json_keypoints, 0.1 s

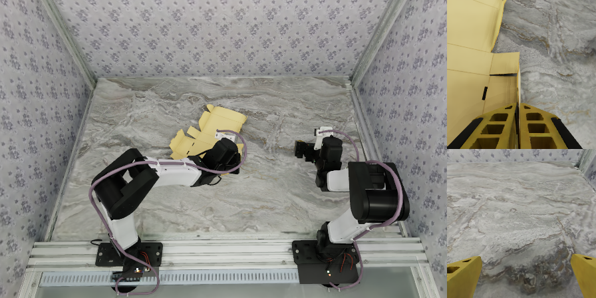R 371 -325 54, 87 -6 -49, -6 -100 2, 93. L 311 -32 56, 58 -45 -68, -31 -89 33, 1. Camera -186 15 942, 52 -1 -86, -1 -100 0
{"right": {"points": [267.0, -318.1, 113.4, 374.3, -268.6, 53.2, 368.0, -381.4, 55.4]}, "left": {"points": [240.6, 21.9, 137.6, 307.3, -41.4, 59.9, 313.8, -22.7, 53.1]}}

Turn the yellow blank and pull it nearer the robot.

{"right": {"points": [267.0, -318.1, 113.5, 374.3, -268.6, 53.3, 368.1, -381.4, 55.5]}, "left": {"points": [230.0, -20.4, 136.9, 312.7, -66.4, 62.4, 314.8, -47.6, 55.9]}}
